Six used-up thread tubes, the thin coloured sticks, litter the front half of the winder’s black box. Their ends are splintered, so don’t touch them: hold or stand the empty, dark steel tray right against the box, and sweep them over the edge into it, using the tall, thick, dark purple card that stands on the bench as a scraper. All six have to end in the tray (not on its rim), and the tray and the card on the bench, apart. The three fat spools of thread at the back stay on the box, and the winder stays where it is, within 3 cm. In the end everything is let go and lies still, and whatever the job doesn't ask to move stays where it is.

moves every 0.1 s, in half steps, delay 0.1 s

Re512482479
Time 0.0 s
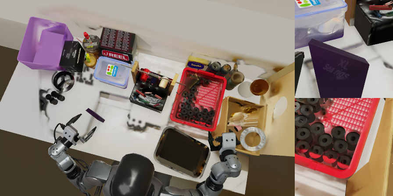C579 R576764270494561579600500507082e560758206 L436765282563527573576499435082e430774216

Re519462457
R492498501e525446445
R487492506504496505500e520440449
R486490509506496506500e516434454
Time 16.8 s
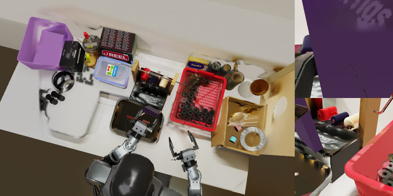C579 R533769267468505595595500532081e547759177 L505768293555502584584500445062e446782228

L497504497
L497504497
L497504497
L499504498
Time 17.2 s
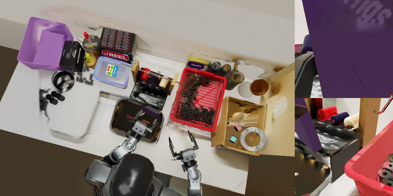C579 R533769267468505595595500532081e547759177 L505768293555502584584500445062e446782228

L499504498
hold
hold
hold
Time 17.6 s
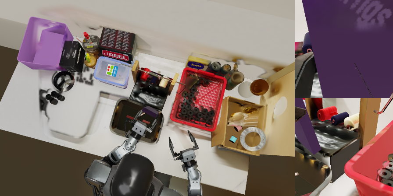C579 R533769267468505595595500532081e547759177 L504769293554503584584501446062e445782227

hold
L486500503
L472502505
L431504515498496501490
L400504524498494501490
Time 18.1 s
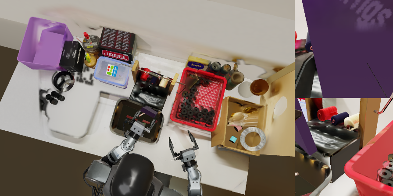C579 R533769267468505595595500532081e547759177 L500770293555505584584501445062e441780225

L365504531500492500490
L350500537501490497490
L338496540503488497490
L333500542501488497490
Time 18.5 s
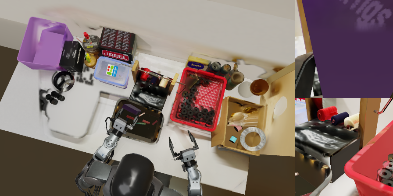C579 R533769267468505595595500532081e547759177 L480773297552507585585500448062e431776219

L328504542502488499490
L326508542501486502490
L330526541493488504490
L335544537486488509490
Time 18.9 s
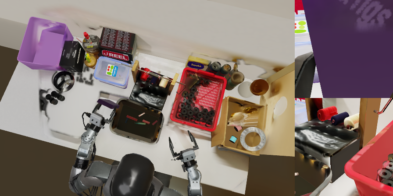C579 R533769267468505595595500532081e547759177 L450776304548509587588500452062e424770218

L363564532479490512490
L392574524477492512490
L429562516482494510490
L452548508488494508490
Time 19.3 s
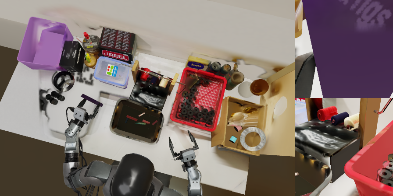C579 R533769267468505595595500532081e547759177 L434786308545521587589499454062e420768222

L473534503494496506490
L482526502
L485514501
L487506500
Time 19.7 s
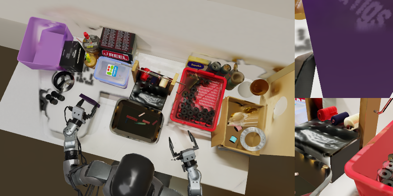C579 R533769267468505595595500532081e547759177 L431792309544526586589499455062e420769224

L487504500
L487504500
L487504500
L489502499
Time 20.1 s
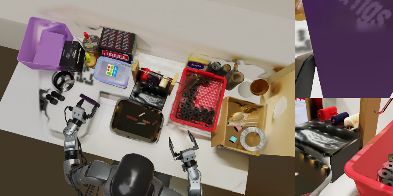C579 R533769267468505595595500532081e547759177 L431792309544525586589500455062e421769224

L490502501
L492502501
L494502500
hold
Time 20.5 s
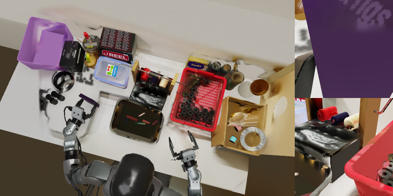C579 R533769267468505595595500532081e547759177 L430792309543525587589500455062e421769224

hold
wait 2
L499502498500500500520
L499502498500500500520
L502498499502500499516
